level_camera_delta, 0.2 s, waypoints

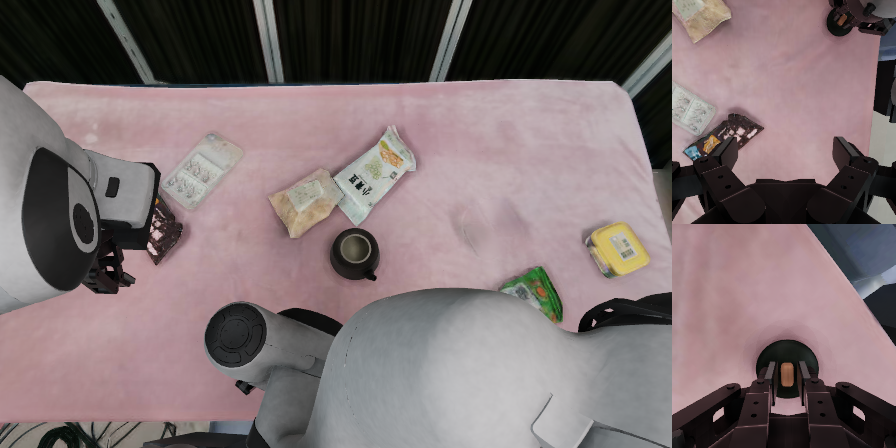R -106 824 71, 0 100 0, -62 0 -78, 19. L -272 579 197, 0 100 0, -3 0 -100, 84. Camera 861, 0 93 37, 100 0 0

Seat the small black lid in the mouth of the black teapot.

R500500500500499500481 L501500500500500500501
